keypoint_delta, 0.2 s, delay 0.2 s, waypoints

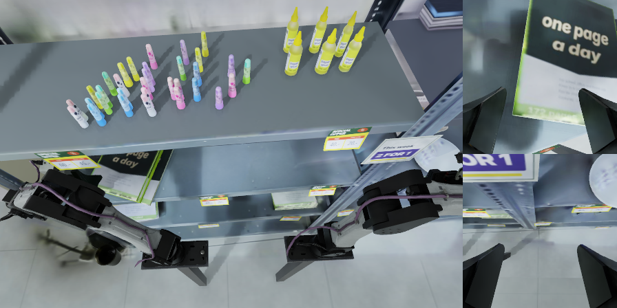R 548 708 305, -3 56 83, 100 -3 5, 87. L -501 853 404, 26 33 91, 94 -29 -16, 86. Camera 931, -1 87 50, 100 1 0

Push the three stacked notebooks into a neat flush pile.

R500500500500500500500500500 L483527547504482502499493505
